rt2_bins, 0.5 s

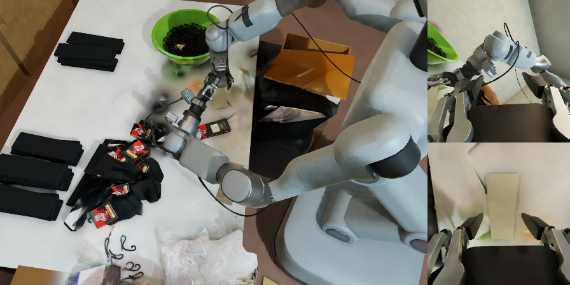R 590 -155 29, 0 0 -100, 78 63 0, 82. L 540 -40 270, 0 -97 25, -50 21 84, 82. Camera 151 695 1192, 24 -45 -86, -87 -49 1

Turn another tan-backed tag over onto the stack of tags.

0 128 127 119 128 128 131 45 128 128 128 128 128 128 46
